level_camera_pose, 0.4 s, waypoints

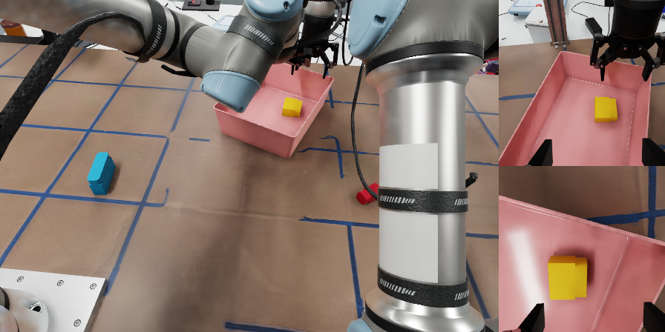R 185 489 806, -4 98 -18, 98 0 -21, 88. L 75 357 642, 13 71 69, 98 0 -19, 80. Camera 611, 2 74 67, 100 -2 0
R546622452496598482598500479088 L519589411513571569598500481080

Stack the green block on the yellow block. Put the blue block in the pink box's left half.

R593619440494598481593499463088
